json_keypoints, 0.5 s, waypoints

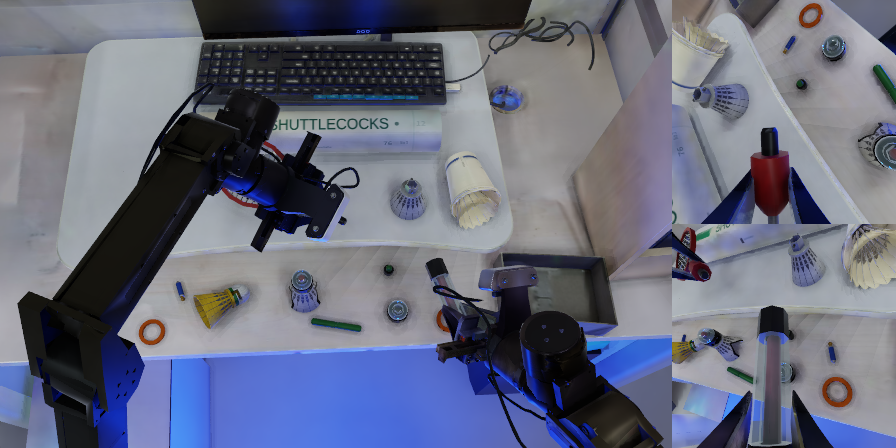R 245 -160 146, 71 44 -56, 21 -88 -42, 26. L 400 10 152, 1 -63 -78, -76 50 -41, 24. Camera 14 5 909, 43 -2 -90, -5 -100 -1
{"right": {"points": [160.4, -213.0, 212.6, 240.3, -140.3, 155.6, 250.0, -180.6, 136.2]}, "left": {"points": [398.8, 85.3, 245.8, 383.3, 21.1, 143.3, 416.5, -0.9, 161.3]}}

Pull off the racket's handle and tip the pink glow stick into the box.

{"right": {"points": [181.4, -166.7, 171.3, 274.9, -213.6, 111.7, 261.9, -227.6, 105.7]}, "left": {"points": [443.0, 140.4, 203.5, 424.3, 88.3, 96.6, 444.1, 85.5, 96.3]}}
